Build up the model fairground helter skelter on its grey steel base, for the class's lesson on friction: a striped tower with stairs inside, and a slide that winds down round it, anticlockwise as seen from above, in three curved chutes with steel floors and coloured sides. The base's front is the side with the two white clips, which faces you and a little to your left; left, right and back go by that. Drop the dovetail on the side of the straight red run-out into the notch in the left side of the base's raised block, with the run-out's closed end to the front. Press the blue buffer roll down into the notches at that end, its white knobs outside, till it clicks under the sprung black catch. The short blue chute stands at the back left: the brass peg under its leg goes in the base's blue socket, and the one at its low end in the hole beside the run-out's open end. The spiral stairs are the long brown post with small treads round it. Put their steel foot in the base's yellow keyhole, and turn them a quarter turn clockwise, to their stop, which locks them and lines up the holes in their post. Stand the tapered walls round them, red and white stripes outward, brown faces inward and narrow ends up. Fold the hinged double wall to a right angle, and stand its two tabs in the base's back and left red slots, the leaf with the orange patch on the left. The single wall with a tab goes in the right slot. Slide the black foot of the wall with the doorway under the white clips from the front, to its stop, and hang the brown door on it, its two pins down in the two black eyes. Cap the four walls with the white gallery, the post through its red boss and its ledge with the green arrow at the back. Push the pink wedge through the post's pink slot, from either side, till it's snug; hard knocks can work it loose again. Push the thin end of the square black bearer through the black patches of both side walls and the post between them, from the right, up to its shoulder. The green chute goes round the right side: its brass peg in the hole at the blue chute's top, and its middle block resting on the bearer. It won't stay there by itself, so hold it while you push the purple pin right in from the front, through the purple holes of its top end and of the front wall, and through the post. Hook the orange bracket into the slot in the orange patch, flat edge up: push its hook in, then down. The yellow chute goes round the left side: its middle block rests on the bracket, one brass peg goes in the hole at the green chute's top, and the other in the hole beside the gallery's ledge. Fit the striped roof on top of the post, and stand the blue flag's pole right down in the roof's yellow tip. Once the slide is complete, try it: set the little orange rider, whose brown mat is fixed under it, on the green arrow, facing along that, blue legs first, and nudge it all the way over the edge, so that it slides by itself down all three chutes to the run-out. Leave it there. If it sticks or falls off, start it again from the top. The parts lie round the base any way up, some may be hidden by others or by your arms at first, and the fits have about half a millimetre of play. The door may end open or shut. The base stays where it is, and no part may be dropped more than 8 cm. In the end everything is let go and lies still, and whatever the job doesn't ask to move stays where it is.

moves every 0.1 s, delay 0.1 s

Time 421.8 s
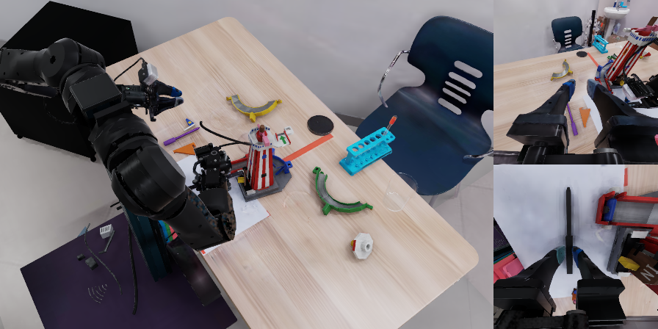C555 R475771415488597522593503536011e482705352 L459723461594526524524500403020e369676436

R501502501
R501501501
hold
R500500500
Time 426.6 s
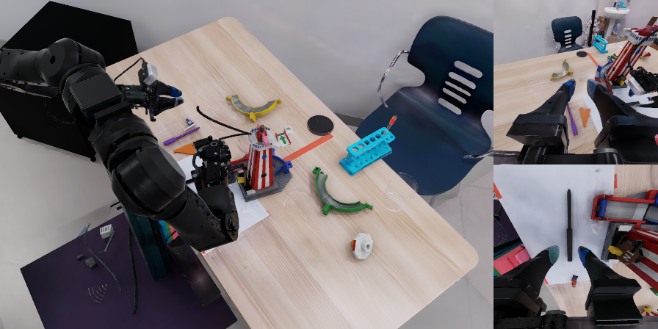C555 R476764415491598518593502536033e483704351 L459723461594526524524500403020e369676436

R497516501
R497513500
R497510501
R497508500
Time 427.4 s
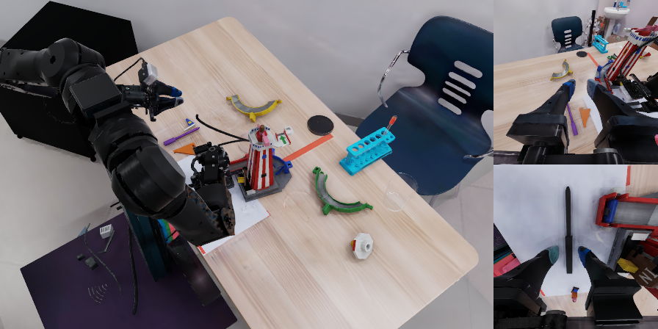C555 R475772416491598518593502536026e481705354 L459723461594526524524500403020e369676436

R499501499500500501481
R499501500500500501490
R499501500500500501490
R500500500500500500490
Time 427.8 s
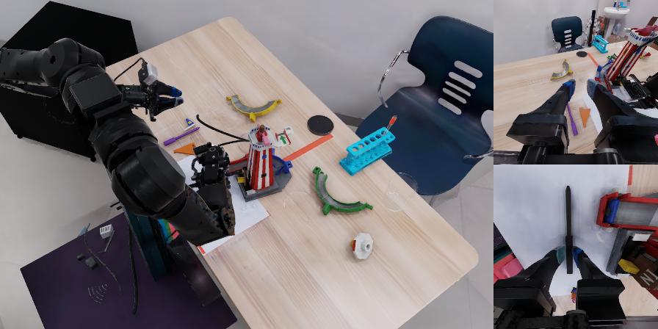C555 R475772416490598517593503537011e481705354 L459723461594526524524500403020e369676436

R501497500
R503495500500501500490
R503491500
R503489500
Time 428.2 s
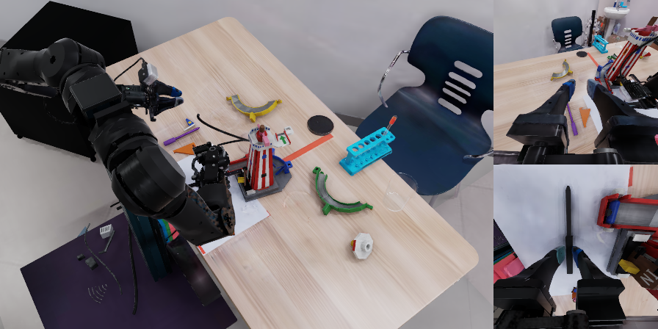C555 R474771416489598517593503537011e481704354 L459723461594526524524500403020e369676436

R503485500
R503481499
R502478500
R503477501
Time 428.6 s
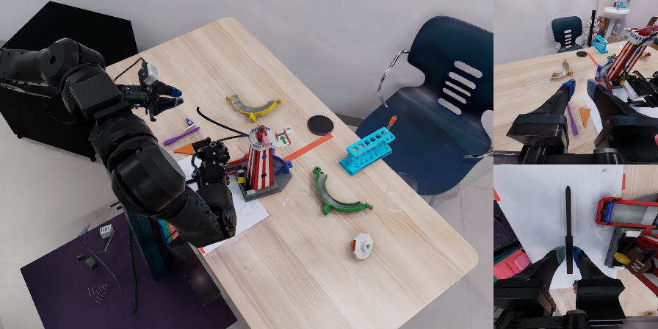C555 R474766415489598517593504537011e482704353 L459723461594526524524500403020e369676436

R503485501
R504493501
R503499499
R503499499
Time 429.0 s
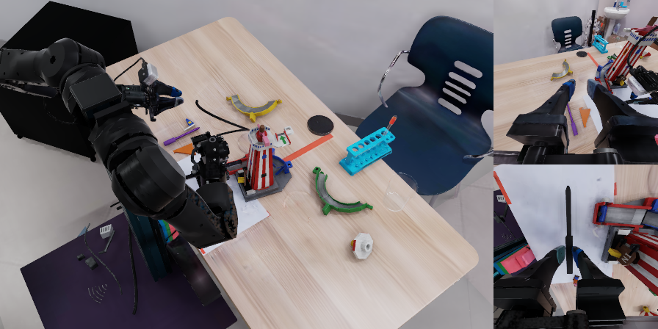C555 R474761416489598517593504537011e483704352 L459723461594526524524500403020e369676436

R503499499
R503499499
R503499499
R502499500
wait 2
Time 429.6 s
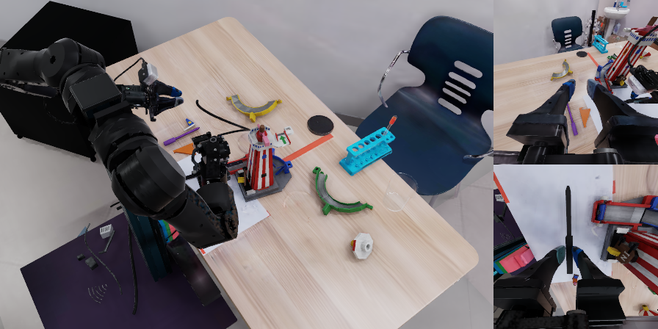C555 R475761416490598517593503537011e483704352 L459723461594526524524500403020e369676436

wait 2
R498506500
R498512500
R497515499
R496510499
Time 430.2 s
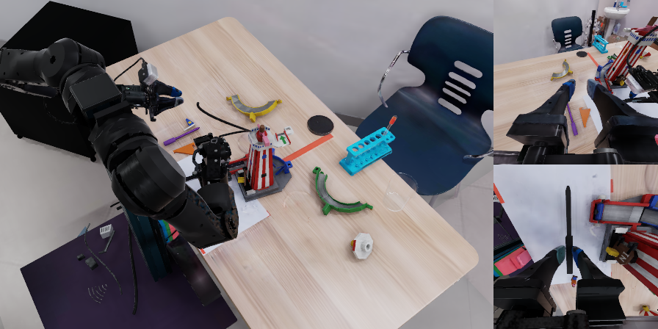C555 R476763416491598518593502536011e483704352 L459723461594526524524500403020e369676436

R495508500
R496508501
R496510500
R495508500
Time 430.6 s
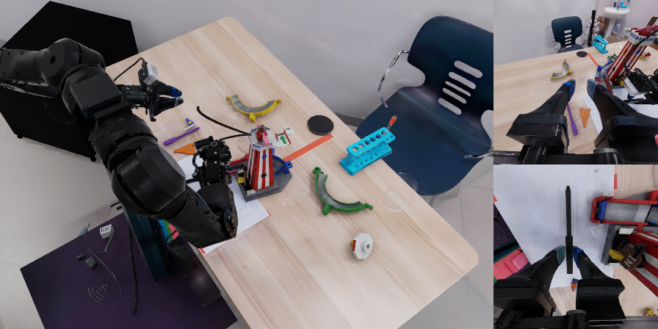C555 R476766416491598518594502535011e482704353 L459723461594526524524500403020e369676436

R495508500
R496508500
R496507499
R496504499
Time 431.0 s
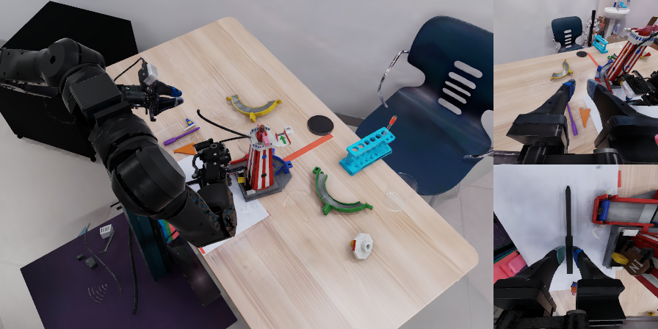C555 R476768416491598518594502535011e482704353 L459723461594526524524500403020e369676436

R496502500
R496502500
R496502501
R496502501
R497501500
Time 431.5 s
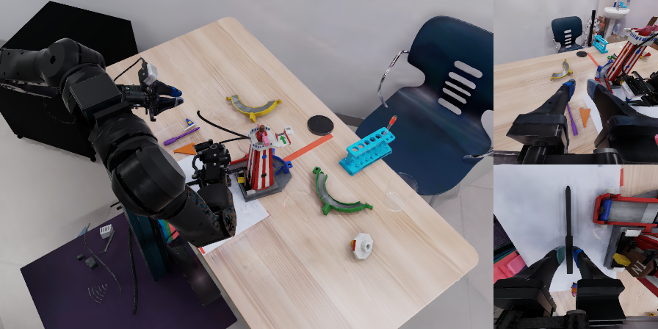C555 R475769416491598518593503536011e482704353 L459723461594526524524500403020e369676436

hold
hold
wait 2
R499503499
R498505499
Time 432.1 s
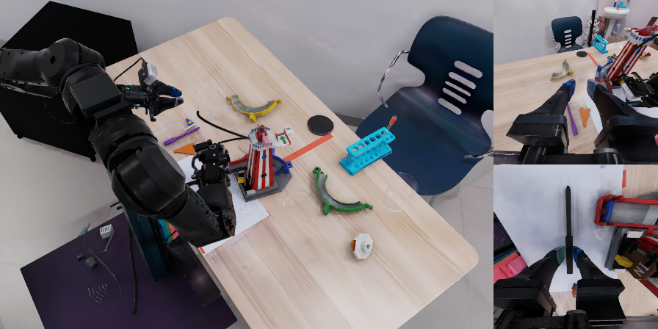C555 R475769416490598518593503536011e482704353 L459723461594526524524500403020e369676436

R498506499
R498504500
R499503500
R500503500
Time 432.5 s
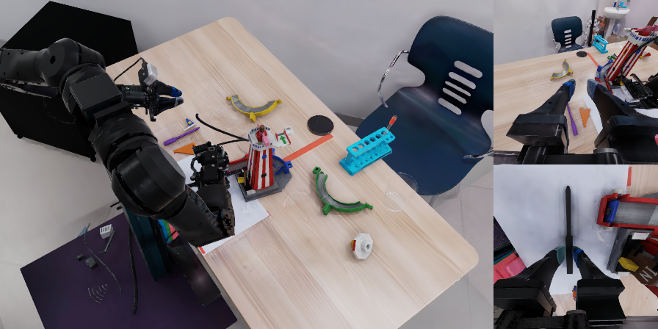C555 R474771415490598518593503536011e481705354 L459723461594526524524500403020e369676436

R500503500
R500502500
R500502500
hold
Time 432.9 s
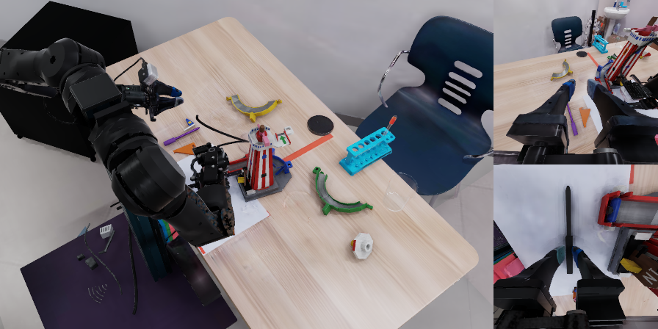C555 R474772415490598518593503536011e481705354 L459723461594526524524500403020e369676436

hold
R500500500
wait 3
R500500500500500500514
R500500500500500500511
R500500500500500500508
hold
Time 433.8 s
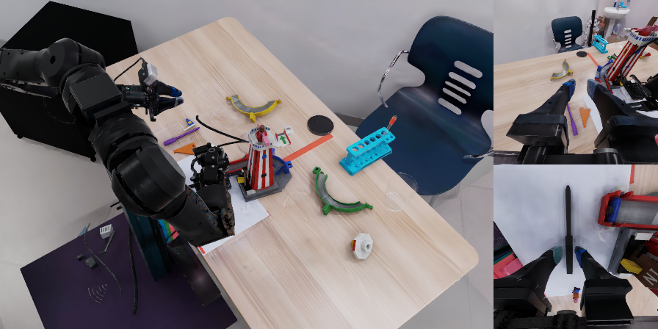C555 R474772415490598518593503536021e481705354 L459723461594526524524500403020e369676436

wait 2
R501497499
R502495498
R503492498
R504491496
R504487497
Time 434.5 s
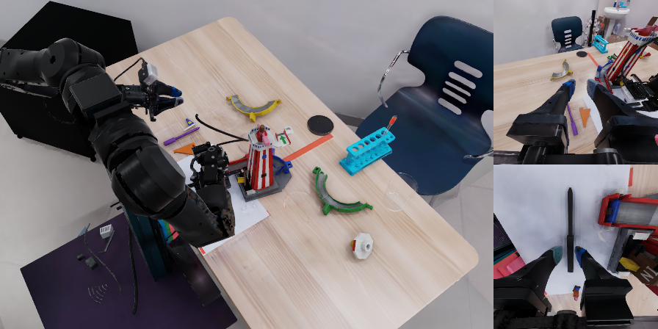C555 R474770415490598518593503537021e481705353 L459723461594526524524500403020e369676436

R504484497
R505484497
R505486497
R504492498
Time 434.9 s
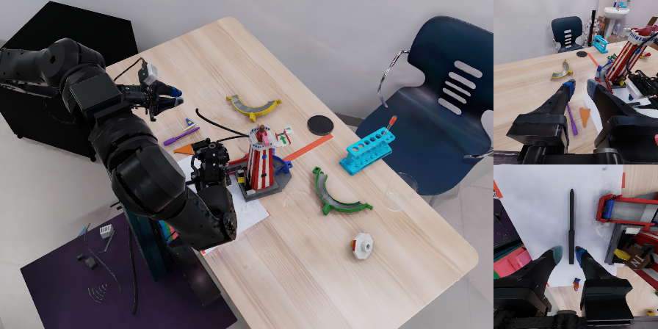C555 R474765414489598517593504537021e482704351 L459723461594526524524500403020e369676436

R504497499
R504499499
R504499499
R503500498
R503500498
R503500499
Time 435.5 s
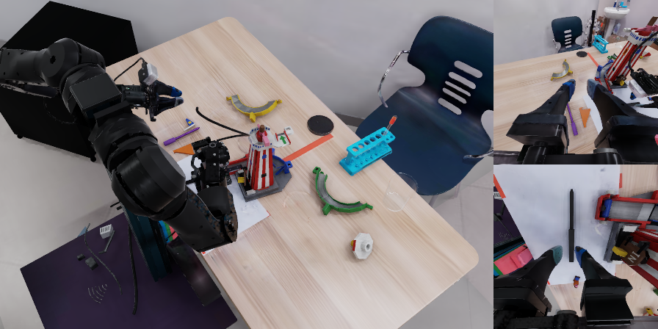C555 R475764414489598518593503537021e483704350 L459723461594526524524500403020e369676436

hold
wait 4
R500496500
R501492499
R501492500501501502512
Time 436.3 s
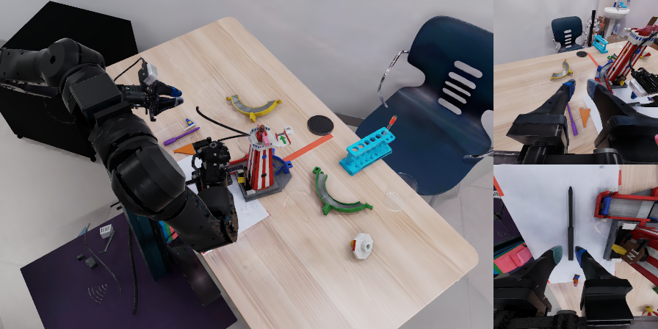C555 R475763413490598517593503537021e483704350 L459723461594526524524500403020e369676436

R503494500501501502512
R503497500501500501508
R501498500
hold
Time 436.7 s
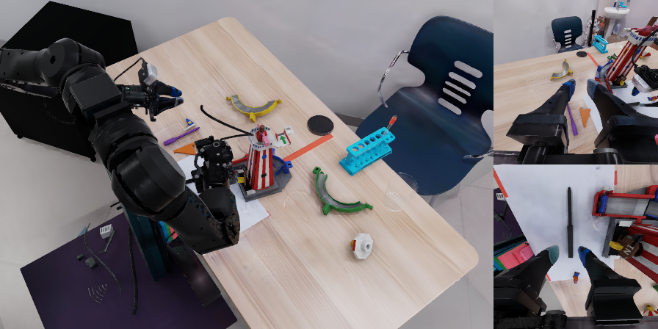C555 R476761413488598518593505535033e484704349 L459723461594526524524500403020e369676436

hold
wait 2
R497508503
R496516504
R495520503
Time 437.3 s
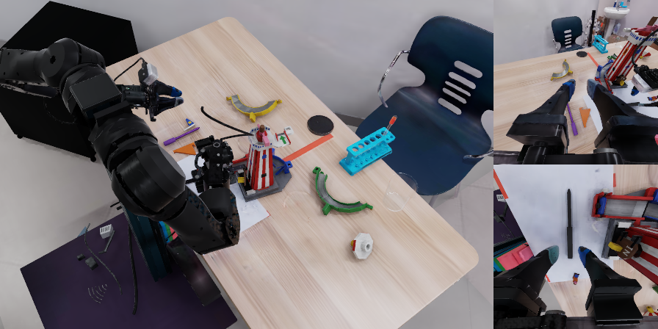C555 R476762413488597519593504535033e484704349 L459723461594526524524500403020e369676436

R494520503
R494516502
R495513501
R496510502
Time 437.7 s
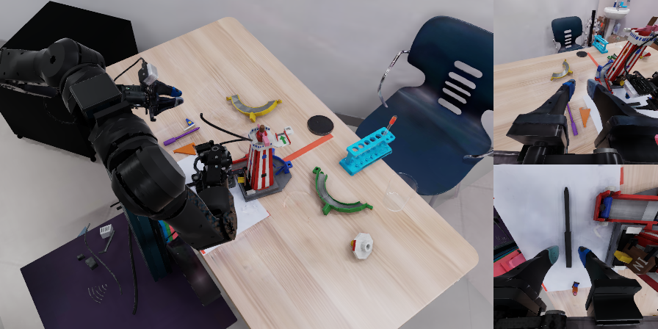C555 R475769415489598519594504535033e482704352 L459723461594526524524500403020e369676436

R496509501
R497507501
R497505501
R496503501499499500466
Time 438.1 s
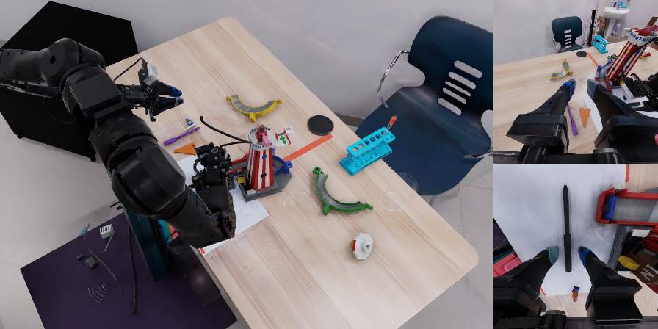C555 R475771415489598519594504535033e481705353 L459723461594526524524500403020e369676436

R497501501499499500466
R497501501500499500480
R498501500500499500490
R498501499499499500490
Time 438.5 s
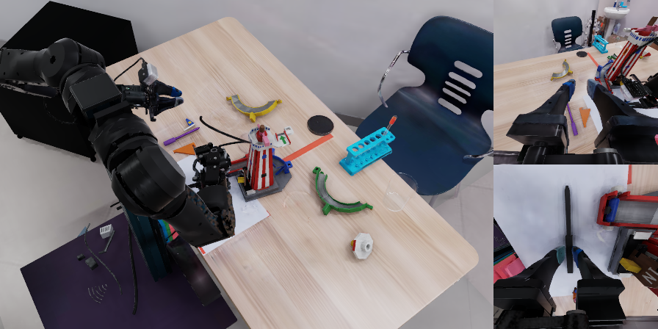C555 R474772415488598519593504535011e481705353 L459723461594526524524500403020e369676436

R499501500500499500490
R500498500
R503495500500501500490
R503491500
R502489501
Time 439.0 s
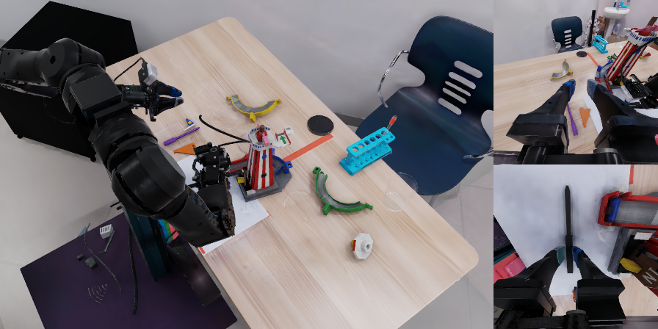C555 R474771415488598518593505536011e481705353 L459723461594526524524500403020e369676436

R502484501
R502481501
R503478501
R503477501
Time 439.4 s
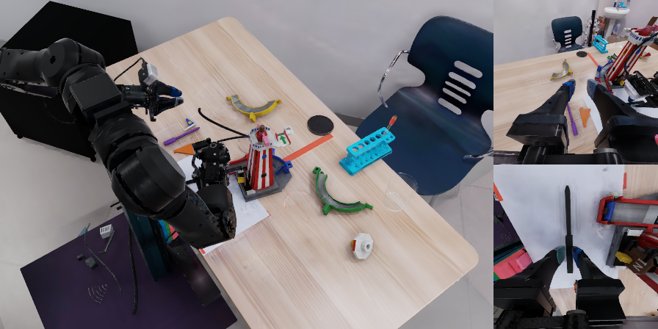C555 R474766415488598517593505536011e482704352 L459723461594526524524500403020e369676436

R503485502
R503493502
R503498500
R503498500
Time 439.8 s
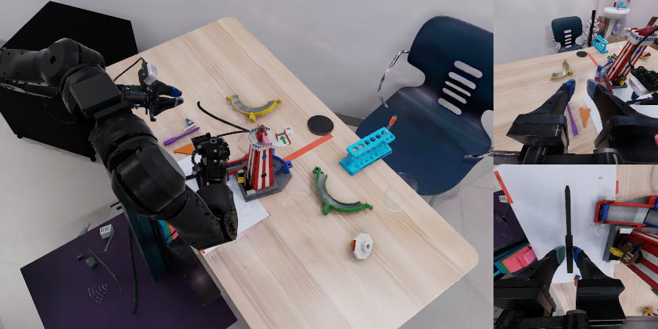C555 R474761415488598518593505536011e483704351 L459723461594526524524500403020e369676436

R503498500
R503498501
R502499501
hold
hold
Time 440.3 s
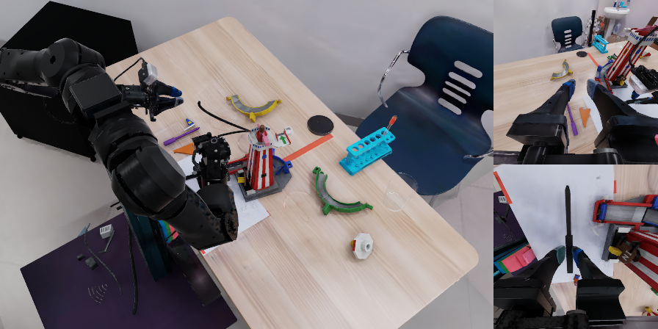C555 R474761415488598518593505536011e483704351 L459723461594526524524500403020e369676436

hold
R500507499502501501490
R500513499503501502490
R500513497502501502490
R499513496
R498511499
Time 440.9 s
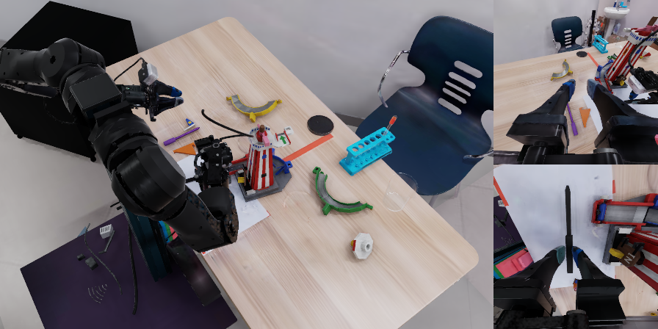C555 R475764416487597522594505534011e483704350 L459723461594526524524500403020e369676436

R497511500
R495509500
R494509501
R495509500
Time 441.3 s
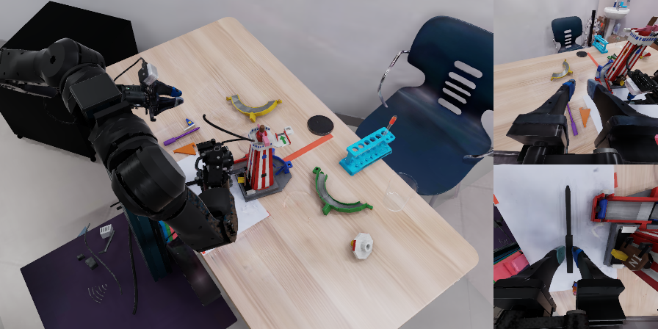C555 R476767415488597522594505533011e482704351 L459723461594526524524500403020e369676436

R496508500
R496505500
R496503500
R495501500
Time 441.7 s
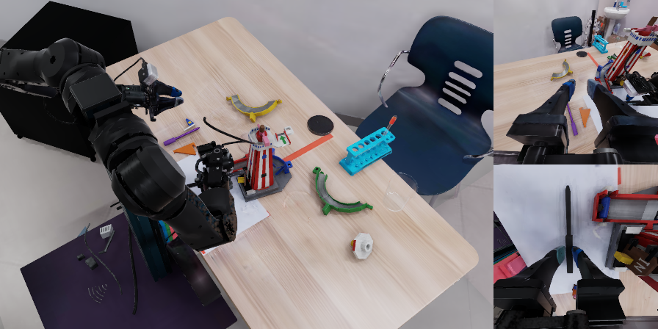C555 R476769415488597522594505533011e482704351 L459723461594526524524500403020e369676436

R495501500
R497501500
hold
hold
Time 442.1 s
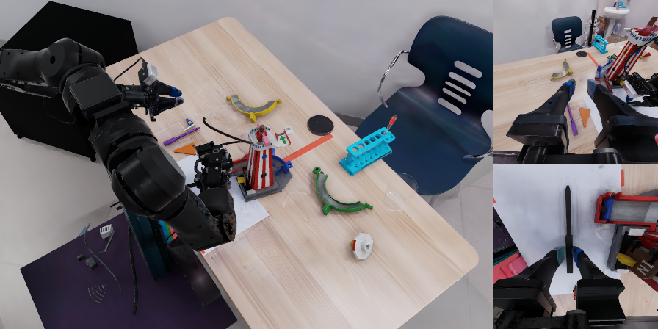C555 R475769415487597522594505534011e482704351 L459723461594526524524500403020e369676436

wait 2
R500502501500499500490
R501503502
R501504501
R502504500
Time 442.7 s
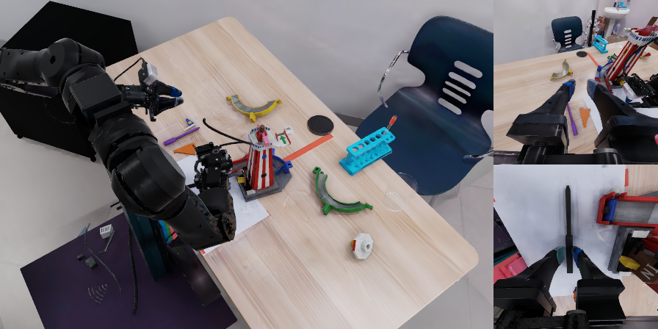C555 R474770415486597521593506535011e481705352 L459723461594526524524500403020e369676436

R502503500
R501502501
R500502501
hold
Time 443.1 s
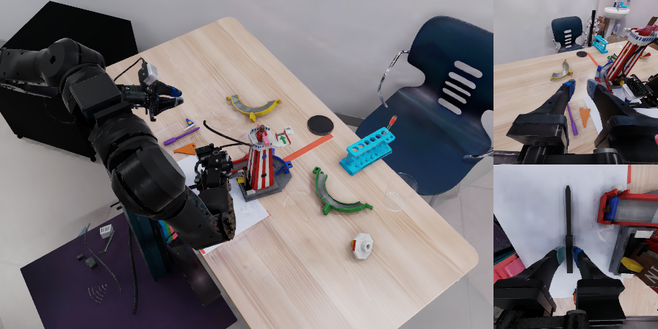C555 R474772415486597521594506535011e481705352 L459723461594526524524500403020e369676436

R501502501
R500500500
hold
hold
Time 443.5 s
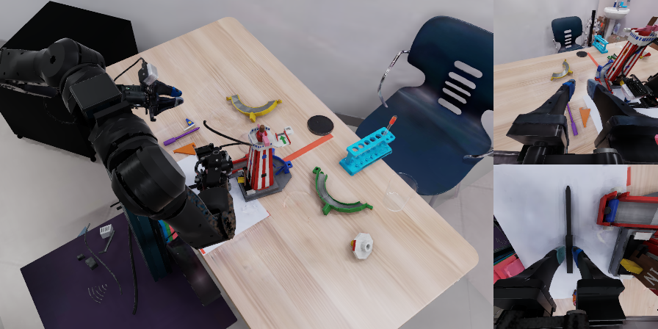C555 R474772416486597521593506536011e481705352 L459723461594526524524500403020e369676436

hold
R501500500500500500514
R501500500500500500511
R501500500500500500508
hold
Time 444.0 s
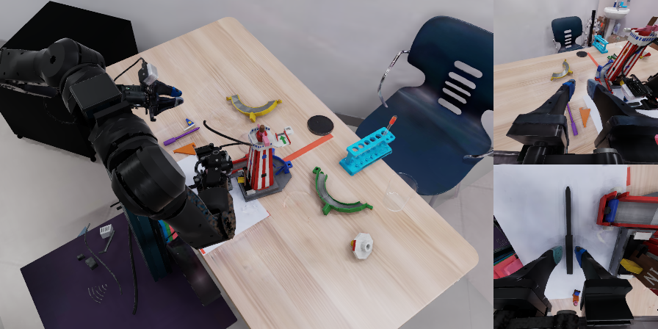C555 R474772416486597521593506535021e481705352 L459723461594526524524500403020e369676436

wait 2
R501498499
R501496498
R502493497
R502491497499501500500
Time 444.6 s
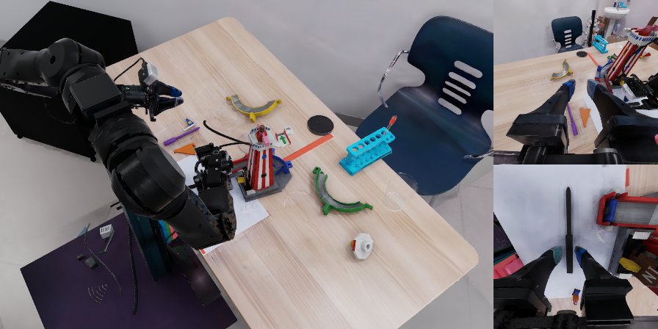C555 R474771415486597522593505536021e482704352 L459723461594526524524500403020e369676436

R503487496
R504484496
R504485496
R503487498
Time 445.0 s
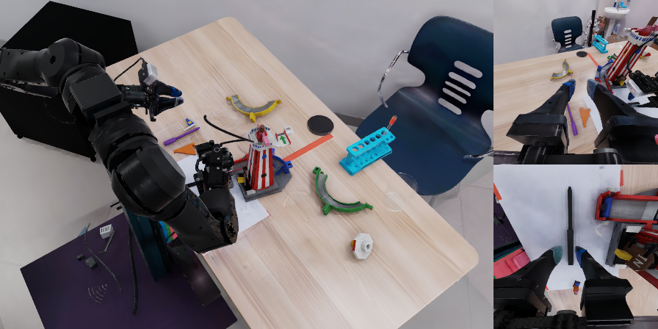C555 R475767414486597521593506536021e483704350 L459723461594526524524500403020e369676436

R502493499
R502497499
R502500499
R502500499
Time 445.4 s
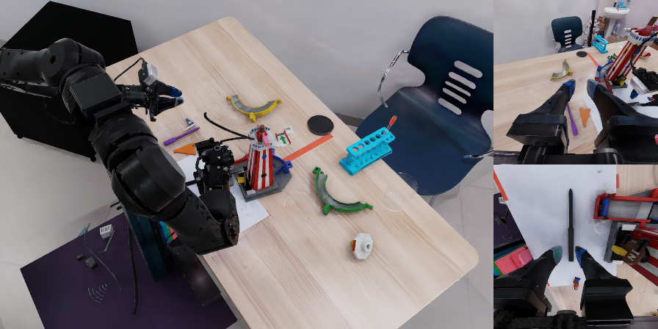C555 R475764414486597521593506536021e483704349 L459723461594526524524500403020e369676436

R502500499
R502500499
R502500499
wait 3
R500495501499500499500
R500491502498499498500
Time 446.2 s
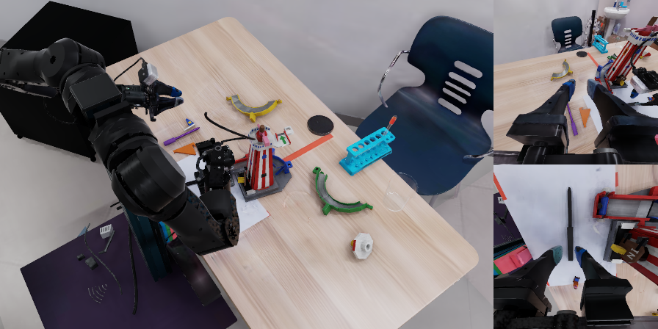C555 R476764413486597520594506535021e483704349 L459723461594526524524500403020e369676436

R499491504498499498512
R499494505498499498512
R497496504499498499508
R498498503
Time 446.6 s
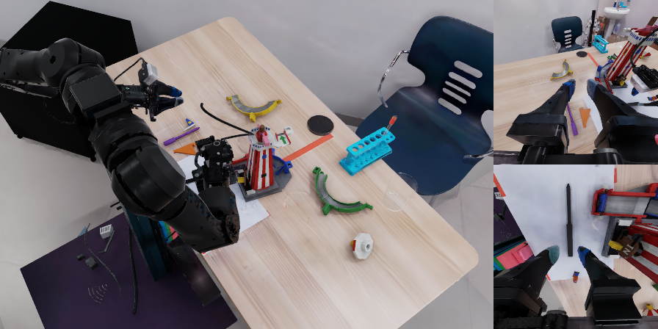C555 R476762413489598516594505535032e484704350 L459723461594526524524500403020e369676436

R498500502
R498500502
R497499502
R498499502
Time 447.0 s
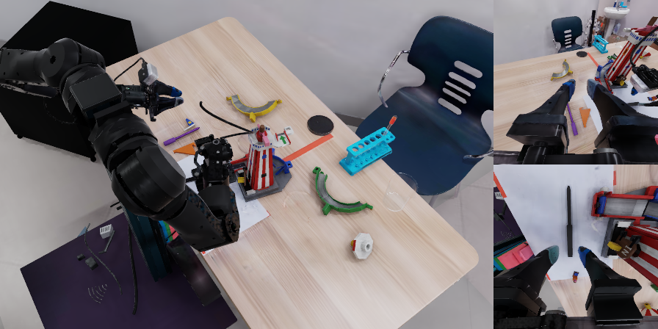C555 R476761413489598516593504535033e484704350 L459723461594526524524500403020e369676436

hold
hold
hold
hold
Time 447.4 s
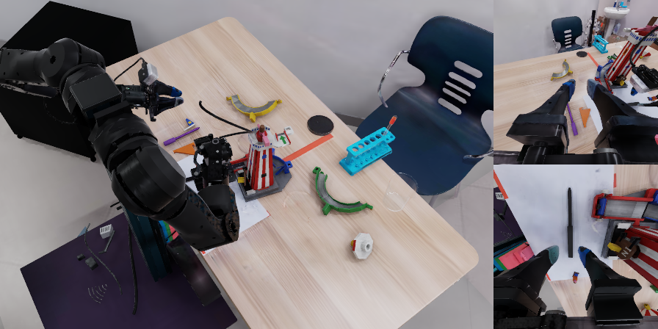C555 R476761414489598516593504536033e483704351 L459723461594526524524500403020e369676436

R499509501
R497517502
R497520502
R497519501
R497516501
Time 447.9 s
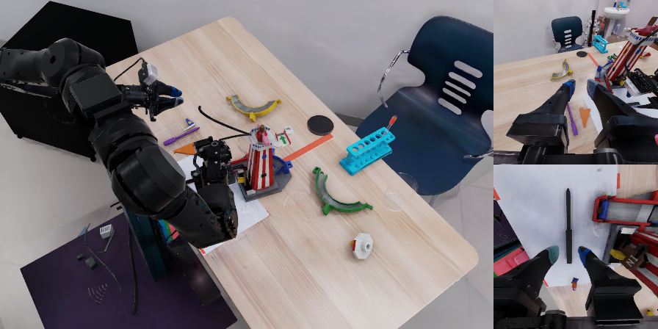C555 R475766415489598517593504536033e483704353 L459723461594526524524500403020e369676436

R497513500
R498510500
R498508500
R498507499
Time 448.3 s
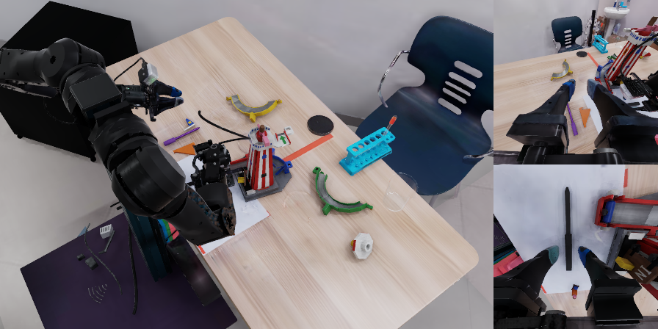C555 R475770416489598517593504536033e482704354 L459723461594526524524500403020e369676436

R498506500
R499504499500500501466
R499502499500500501466
R500501499500500500480
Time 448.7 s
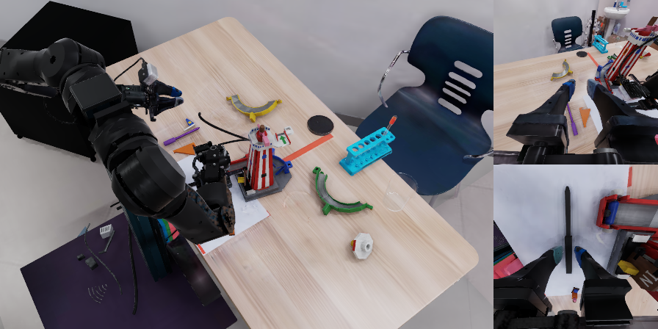C555 R475772416489598517593504537016e481704355 L459723461594526524524500403020e369676436

R500501499500500500490
R500501499500501500490
R500501499500501500490
R501498499
R503495499
R503492499
R503489500
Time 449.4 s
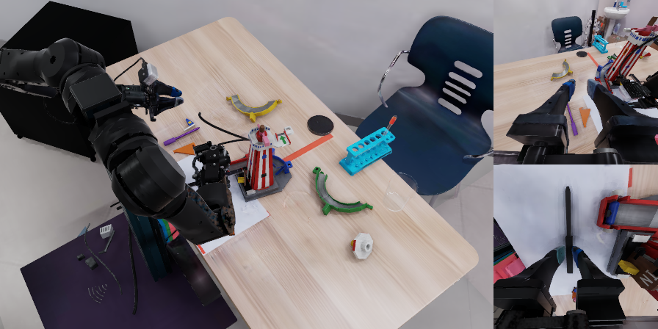C555 R474771416489598517593504537011e481704355 L459723461594526524524500403020e369676436

R502484501
R502481501
R503478501
R502477501
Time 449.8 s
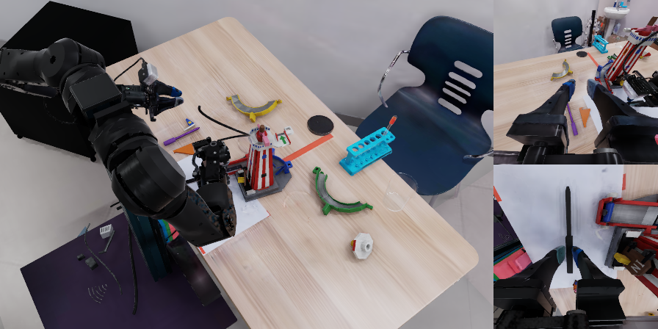C555 R474766415488598516593505537011e482704353 L459723461594526524524500403020e369676436

R503485502
R503493502
R503498500
R503498500
